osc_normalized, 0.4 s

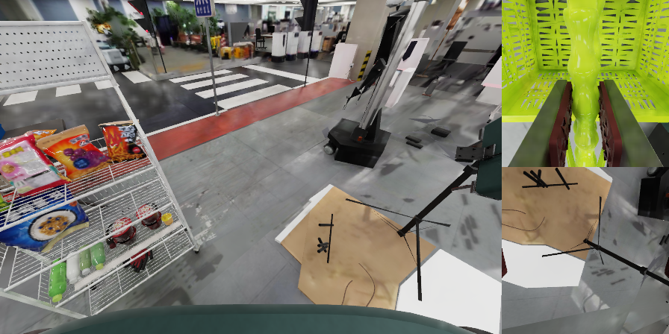R 400 -483 1164, 50 -27 -83, 73 -39 56, 86. L 106 535 321, 0 0 -100, 45 -89 0, 13. Base. Head 0 41. Camera 110 -1 1428, 76 1 -65, 0 -100 -1

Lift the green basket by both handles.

[-0.002, -0.001, -0.001, 0.000, 0.000, 0.000, -1.00, 0.048, -0.030, 0.231, -0.009, -0.012, -0.001, 1.00, 0.000, 0.000, 0.000, 0.000, 0.000]
